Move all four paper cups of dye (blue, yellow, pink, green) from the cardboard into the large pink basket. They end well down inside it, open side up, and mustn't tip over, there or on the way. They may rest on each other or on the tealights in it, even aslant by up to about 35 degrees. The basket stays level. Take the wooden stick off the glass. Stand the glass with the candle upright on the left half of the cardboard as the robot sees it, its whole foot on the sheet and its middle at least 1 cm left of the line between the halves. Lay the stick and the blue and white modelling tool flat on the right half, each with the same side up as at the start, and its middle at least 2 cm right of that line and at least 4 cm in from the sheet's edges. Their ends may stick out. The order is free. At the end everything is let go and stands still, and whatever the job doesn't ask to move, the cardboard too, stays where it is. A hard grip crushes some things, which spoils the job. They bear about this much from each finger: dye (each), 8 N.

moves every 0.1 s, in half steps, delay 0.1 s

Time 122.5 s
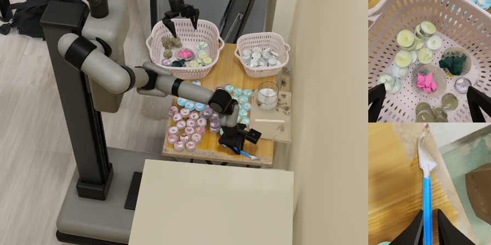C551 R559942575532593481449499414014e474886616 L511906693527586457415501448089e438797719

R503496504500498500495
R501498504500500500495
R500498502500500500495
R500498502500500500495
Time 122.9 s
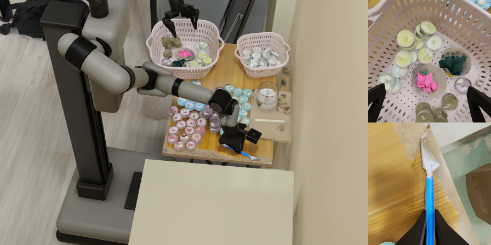C551 R559942575532593481449499414009e474886616 L511906693527586457415501448089e438797719

R500498502500500500495
R500498502500500500506
hold
hold
hold
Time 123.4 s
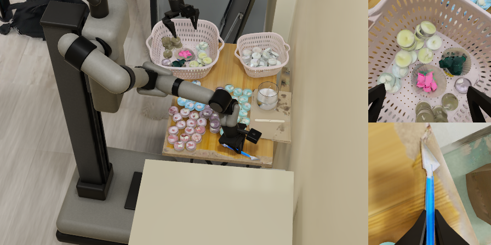C551 R560942576532593481449499414009e474886616 L511906693527586457415501448089e438797719

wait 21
R500488500
R500480500
R500460500
R500442500
R507444503500492500500
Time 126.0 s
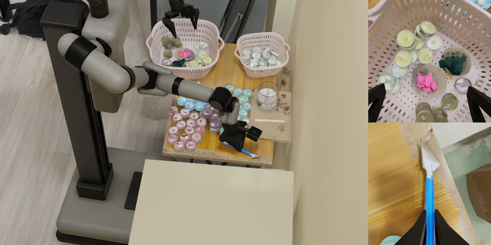C551 R560938576532593482449500414009e475886615 L511906693527586457415501448089e438797719

R514452508498484500500
R526470518498474498500
R531484525498466500500
R534494530500460500500
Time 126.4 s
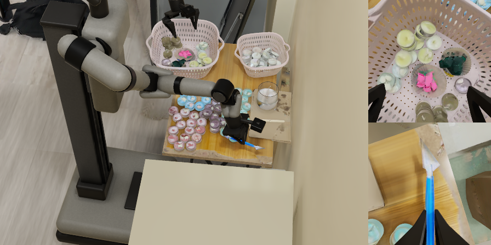C551 R563931578534593485460500408009e476887611 L511906693527586457415501448089e438797719

R536494530498460500500
R536494528498462500500
R536496532498460500500
R544500539498460500500
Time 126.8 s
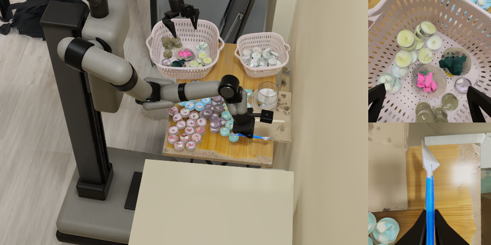C551 R570931585537593495486501401009e479888599 L511906693527586457415501448089e438797719

R550504542498462500500
R555504545500464498500
R552500541500468498500
R543500533498474500500
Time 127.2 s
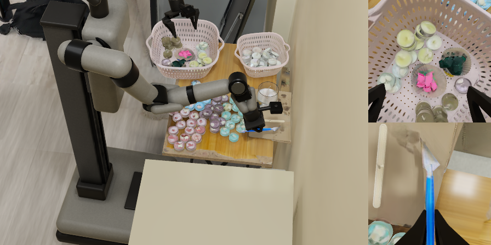C551 R579933594537593505511501401009e485884590 L511906693527586457415501448089e438797719

R533504526498480500500
R526504522500484498500
R520506519502488500500
R515502516502492500500
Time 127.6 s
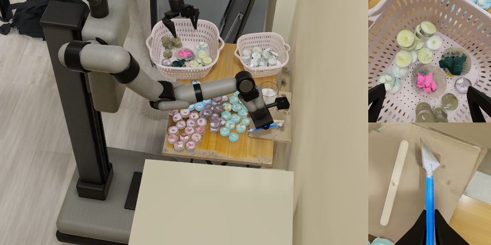C551 R585935599536593508525499403009e490878588 L511906693527586457415501448089e438797719

R510502512
R507506503
R502512500
R502512500498498500500
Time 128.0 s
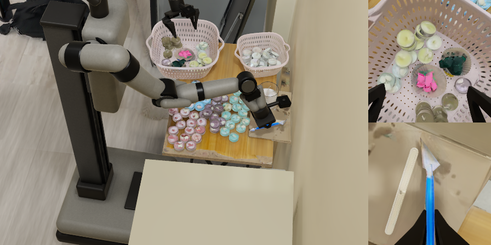C551 R587937601536593511528500404009e492875589 L511906693527586457415501448089e438797719

R502508500e505490493
R503506495
R502500491500502500518
R501500494498500500518
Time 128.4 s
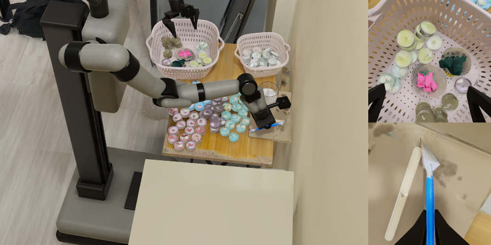C551 R587939602535593512529501404011e493875589 L511906693527586457415501448089e438797719

R501498494498500500513
R501498494
R501496496
R501496494
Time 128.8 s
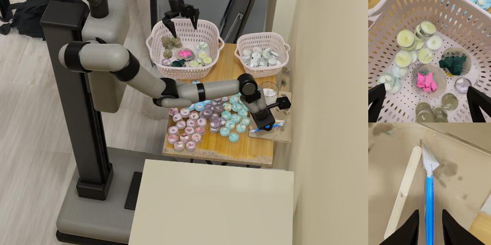C551 R587939602535593512529501404025e493874589 L511906693527586457415501448089e438797719

R501496496
R499498496
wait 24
R500486500
R500476500
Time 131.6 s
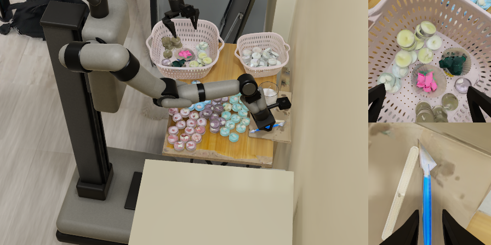C551 R588939601535593511529500404025e493874588 L511906693527586457415501448089e438797719

R493452505503498495506
R486434511505494493506
R472416515508486486517
R454416515510482486515
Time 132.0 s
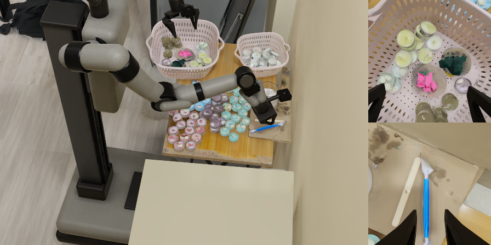C551 R588926602541590512531498405033e490877584 L511906693527586457415501448089e438797719

R438416518513480481527
R436414516512478477519
R440424519510478480511
R446438516509480484500
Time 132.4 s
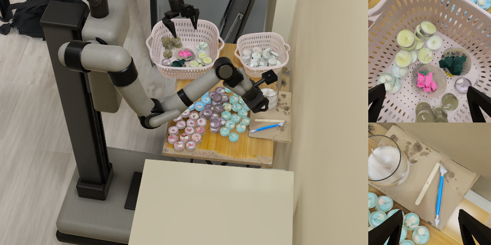C551 R578907605553581525544499410061e481885573 L511906693527586457415501448089e438797719

R462456513506486491518
R472472511505490495518
R483490509504494499511
R489496508
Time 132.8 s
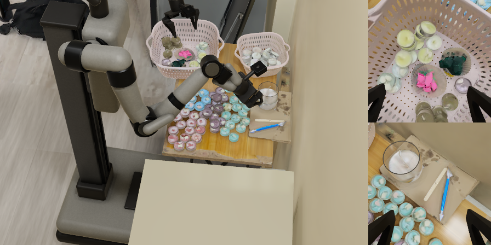C551 R572898607557576531551498414078e476886567 L511906693527586457415501448089e438797719

R494502509
R494502509
R494502509
R495500507
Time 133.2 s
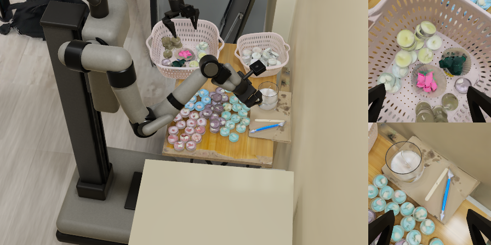C551 R571898607556576532552498414078e476887566 L511906693527586457415501448089e438797719

R499498504
hold
hold
hold
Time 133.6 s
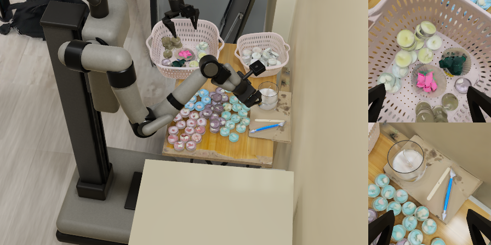C551 R571899607556576533552499415078e476887566 L511906693527586457415501448089e438797719

hold
hold
hold
hold
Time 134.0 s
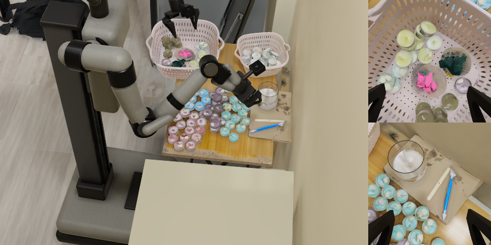C551 R571899608556576533552499415078e476887566 L511906693527586457415501448089e438797719

hold
hold
hold
hold
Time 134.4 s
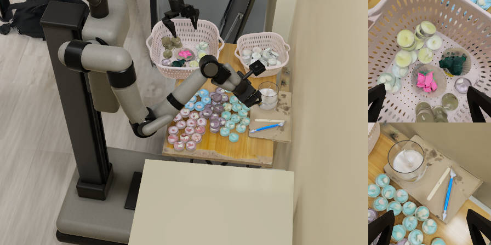C551 R571899608556576533552499415078e476887566 L511906693527586457415501448089e438797719

hold
hold
hold
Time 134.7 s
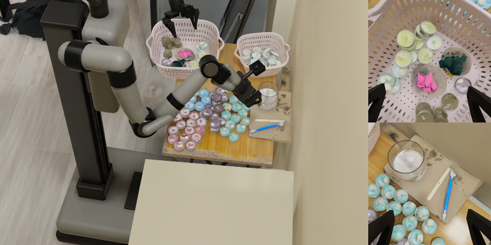C551 R571899608556576533552499415078e476887566 L511906693527586457415501448089e438797719

hold
hold
hold
hold
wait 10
done
